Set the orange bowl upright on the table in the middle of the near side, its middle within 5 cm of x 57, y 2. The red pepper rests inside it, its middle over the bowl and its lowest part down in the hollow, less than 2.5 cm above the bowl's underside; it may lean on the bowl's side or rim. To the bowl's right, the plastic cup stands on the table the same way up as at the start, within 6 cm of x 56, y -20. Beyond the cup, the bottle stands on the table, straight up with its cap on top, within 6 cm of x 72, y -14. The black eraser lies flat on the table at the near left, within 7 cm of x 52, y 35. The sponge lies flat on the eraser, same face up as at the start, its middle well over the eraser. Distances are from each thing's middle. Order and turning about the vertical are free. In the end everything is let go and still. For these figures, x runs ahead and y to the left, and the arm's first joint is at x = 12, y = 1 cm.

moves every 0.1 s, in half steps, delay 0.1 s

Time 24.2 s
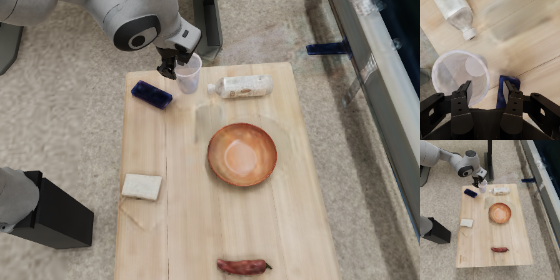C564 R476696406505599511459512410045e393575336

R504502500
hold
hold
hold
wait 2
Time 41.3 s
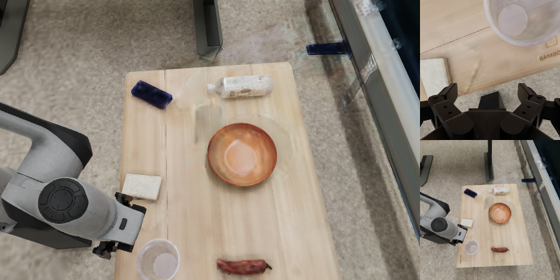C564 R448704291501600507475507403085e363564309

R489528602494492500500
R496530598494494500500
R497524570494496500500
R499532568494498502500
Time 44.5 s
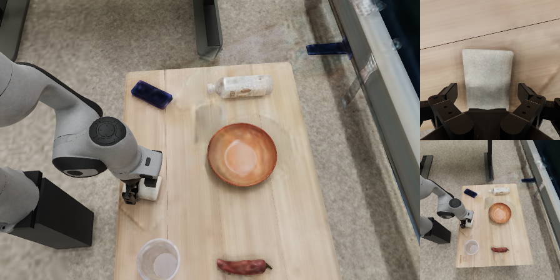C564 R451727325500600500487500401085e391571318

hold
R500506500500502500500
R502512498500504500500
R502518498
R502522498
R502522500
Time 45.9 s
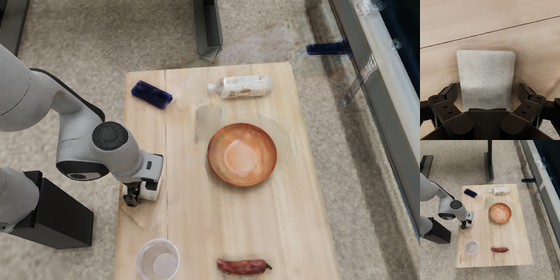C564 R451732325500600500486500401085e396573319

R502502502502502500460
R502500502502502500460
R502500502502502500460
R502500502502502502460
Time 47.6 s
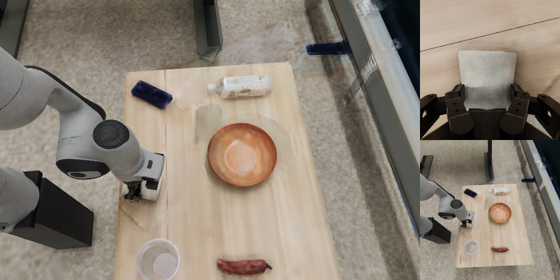C564 R452729325499600500485500401057e393572318

R492434497
R488456497
R482476495
R480488495
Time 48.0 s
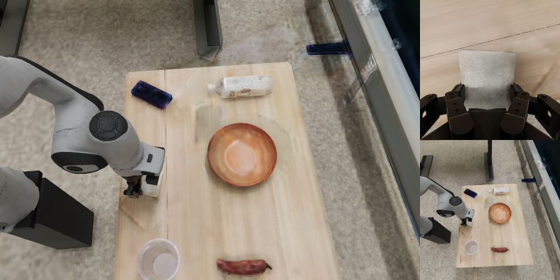C564 R453721325500600500485500401057e385568317

R482492495
R484490495
R488490497
R492490497
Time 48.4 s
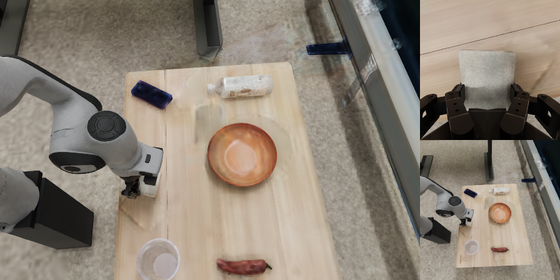C564 R452721325499600500485500401057e384568317

R496492500
R498494500
hold
hold
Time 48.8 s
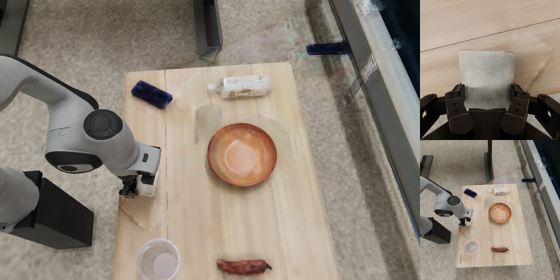C564 R451719325500600500485500401057e381567317

hold
R502504500
R502504500
R502504500
R502504500
R502504502
R502504502
R501502522
R501500544500504500490
R501498572500508500490
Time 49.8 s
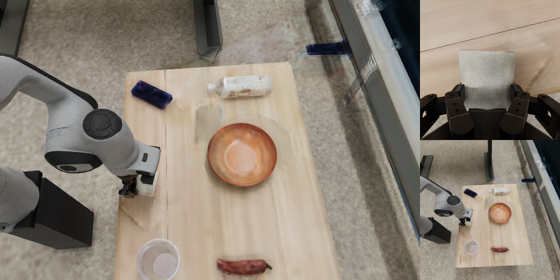C564 R451719325500600500485500401058e381567317

R502496594500510500490
R503494598500510500490
R505492601500510500490
R505492601500512500490
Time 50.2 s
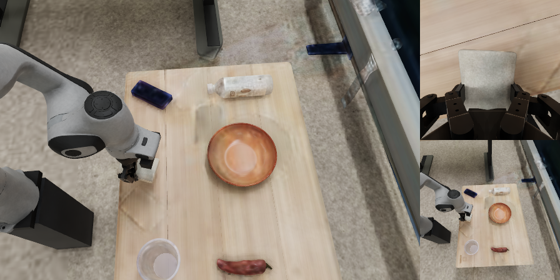C564 R450718337500600500480500402058e380567319

R507492603502512502490
R507496575502508502490
R507498577502508502490
R507500583500512502490
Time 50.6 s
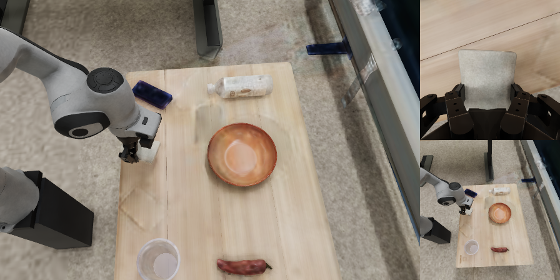C564 R450716350501600500476500403058e380567322

R506498597500514502490
R507500581500510502490
R506500585502508502490
R506500585502510502490
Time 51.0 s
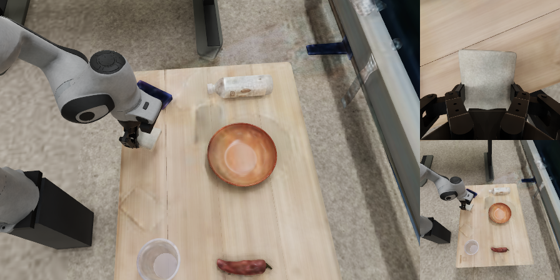C564 R449715362501600500470500405058e381568325

R506498597500512502490
R505500578500508502490
R504500584500508502490
R506502587500510502490
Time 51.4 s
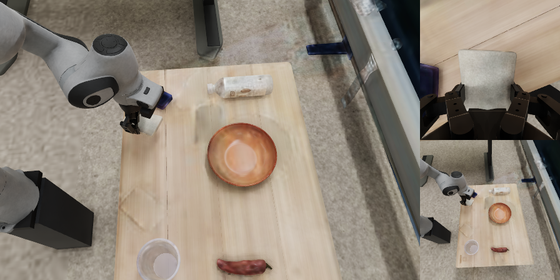C564 R449714372501600500466500406058e383569328

R507500599500512502490
R507502579500508502490
R506506585502508502490
R506510589502510502490
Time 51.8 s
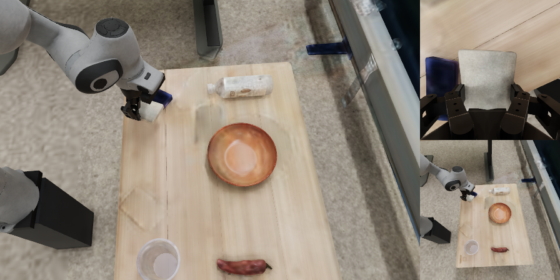C564 R449714383501600500461500408058e385570331

R505510599500510502490
R503518604500510502490
R503524598500510502490
R504528586500510502490
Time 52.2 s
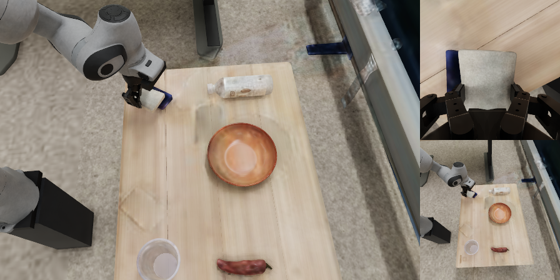C564 R449714395501600500457500410058e388572335

R506526563500508504490
R509530547
R510532533
R508534527
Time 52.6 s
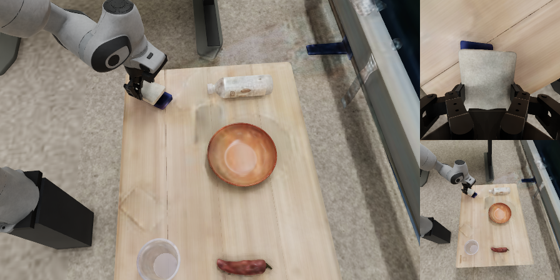C564 R449717403500600500453500412058e392576340

R506532524
R506528524
R507526522
R507524520
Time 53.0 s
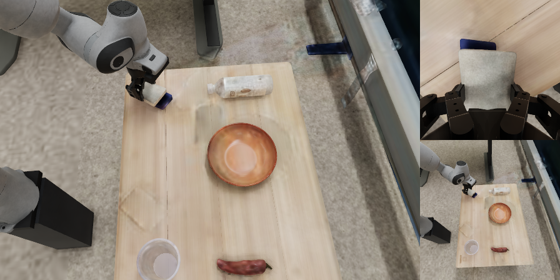C564 R449721404499600498453498412058e395578342

R509524519
R509522517
R511518517
R511512517
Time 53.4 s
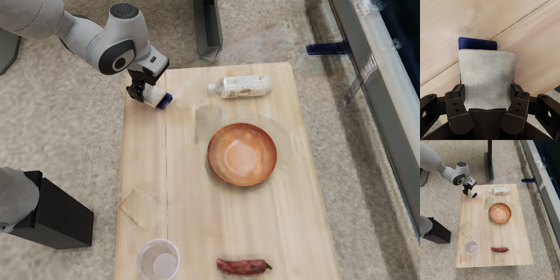C564 R449724404498600498453497412058e396579343

R511508519504502496490
R509506519504500496490
R509506519504500496490
R505506514
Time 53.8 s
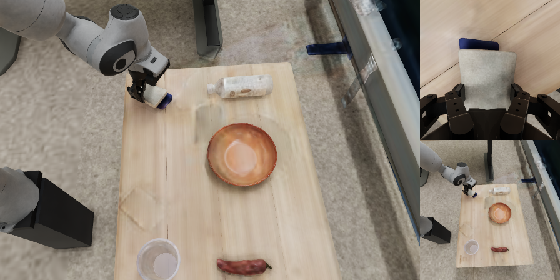C564 R449724405499600499453498412058e397580344

R505506510
R504504504
hold
hold
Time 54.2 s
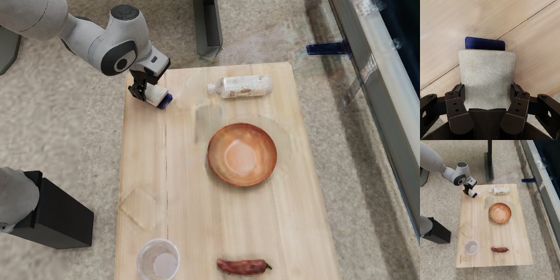C564 R450725407500600500453500412058e397580345

hold
hold
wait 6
R498498498500500500528
R498498498500500500528
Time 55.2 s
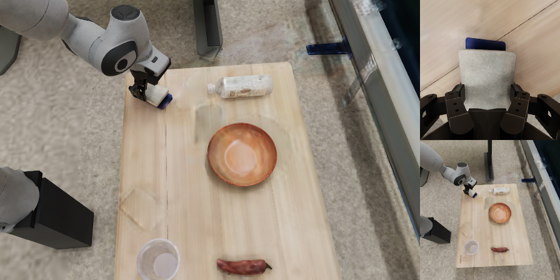C564 R450725407500600500453500412058e398581345

R498498498500500500528
R498498498500500500521
R498498498500500500512
hold
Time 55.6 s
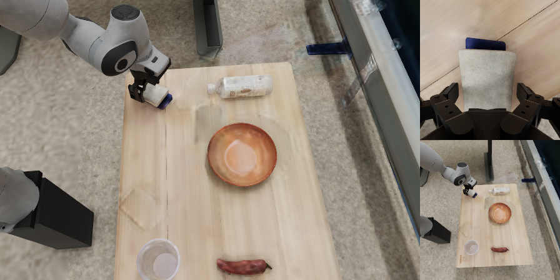C564 R450725407500600500453500412084e397581345

hold
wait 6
R500476498
R500456498
R531432488490490499500
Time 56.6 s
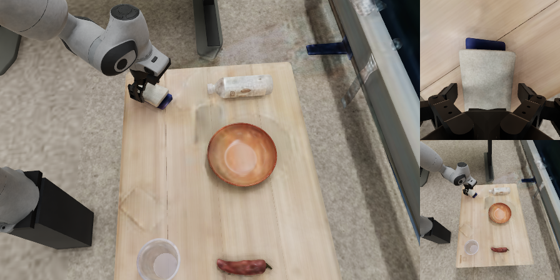C564 R450724407500600500453500412085e397580344

R558416478480482501500
R582424473474476502460
R600440473474474502460
R604460473476474504463
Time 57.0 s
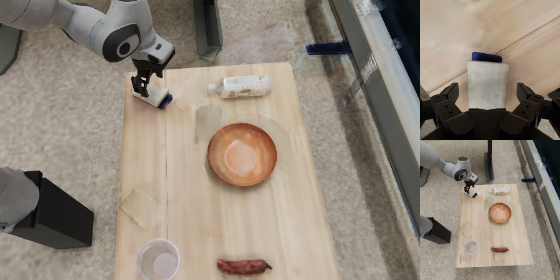C564 R457713404502600492458494409077e394577342

R577484481482480507473
R579498485482480507482
R583506485479478509491
R597506484477474509500
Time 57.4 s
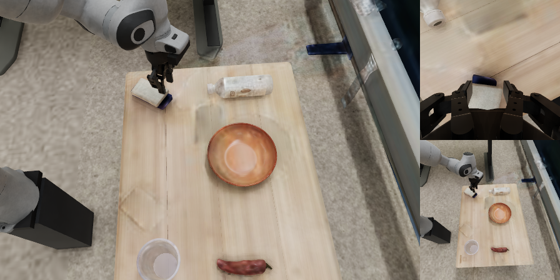C564 R468707399504598483466485407045e396578341

R581510491481480509500
R587510490481480509500
R589510488479480511500
R599506485477476511500
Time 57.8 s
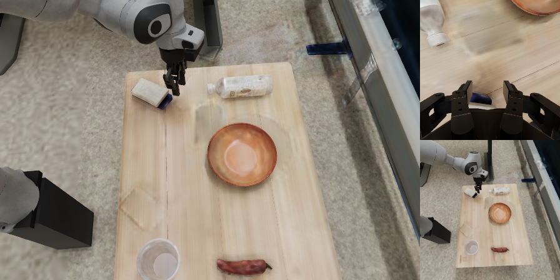C564 R479705396505597474474476406045e401582344

R583510491481482511500
R587510490481482511500
R591512486479480513500
R602510481477478513500
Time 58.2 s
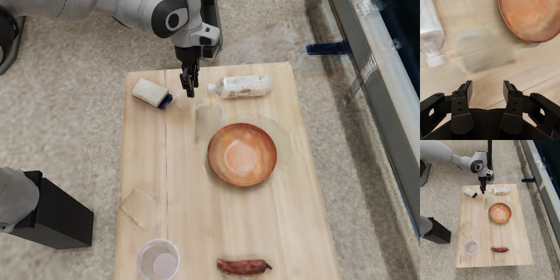C564 R490704393505594466482467407045e406587347

R583512487481482511500
R585516486481482513500
R587518482479480515500
R598516478477478515500
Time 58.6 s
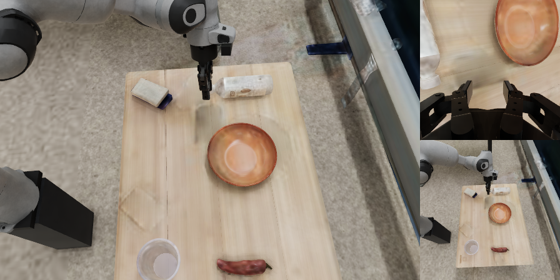C564 R501703390506590458490458410045e411594349

R581518485481484513500
R577526481481484513500
R569532481481484513500
R566532478483484513500
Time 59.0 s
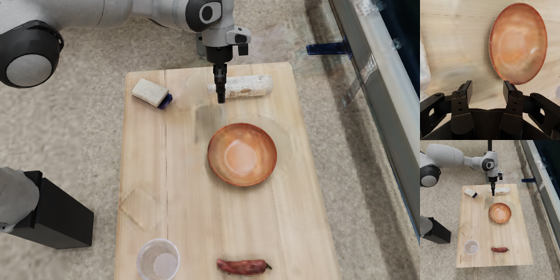C564 R511703386507586450498450413045e417603352

R559532480485486513500
R549528483487490513500
R537530486489492511500
R525532488493494510500
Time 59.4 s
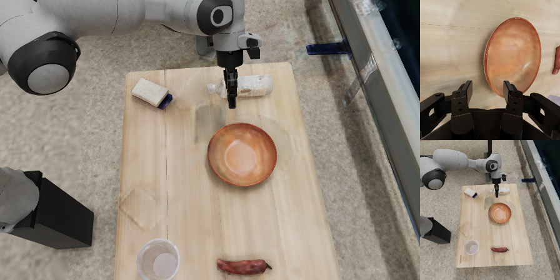C564 R518705383507583445504445417045e421610354

R517534487495494508500
R513532487495496508500
R511530487497496508500
R513530487497496508500
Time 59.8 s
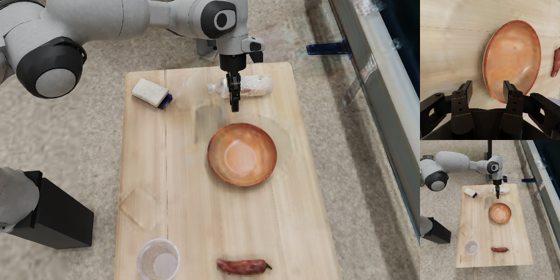C564 R520707381507582443505443418045e422614355

R513530487497496508500
R513526491500494506500
R510524495500494506500
R510520499500494506500
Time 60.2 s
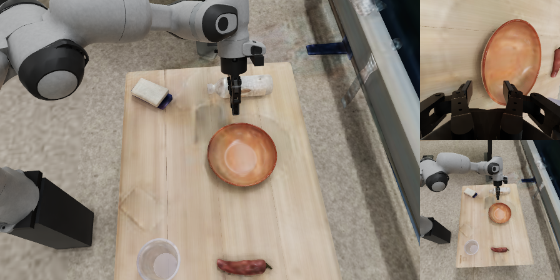C564 R521709380506582443505443418045e423615355

R510520499500494506500
R508520501500494506500
R508520501500494506500
R508518501
R508514501
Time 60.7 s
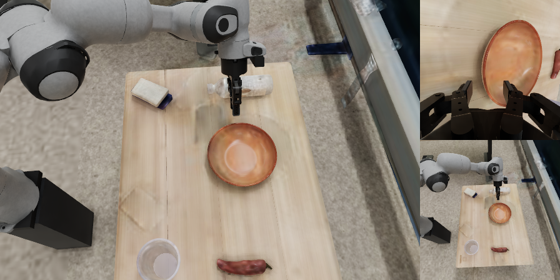C564 R521710379506582443507442419045e423616355

R506508500
hold
hold
R496494500
